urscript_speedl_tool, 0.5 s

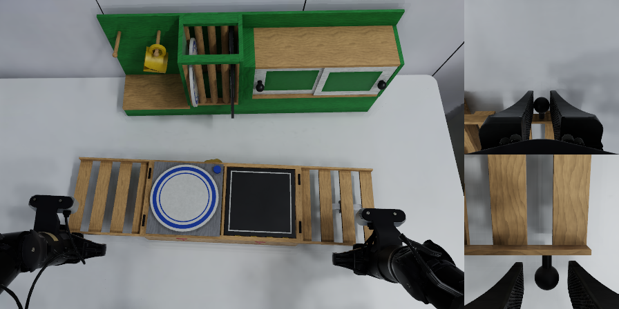R 261 737 57, 0 98 17, 100 1 -3, 33. L -312 736 78, 1 99 15, -100 0 5, 18. Camera 799, 0 94 35, 100 0 0

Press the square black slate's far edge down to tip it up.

speedl(in_tool([0.000, 0.000, -0.001, 0.00, 0.00, 0.00]), a=5) # right
rq_move(168) # right
speedl(in_tool([-0.001, -0.001, 0.001, -0.01, 0.00, -0.01]), a=5) # left
rq_move(168) # left
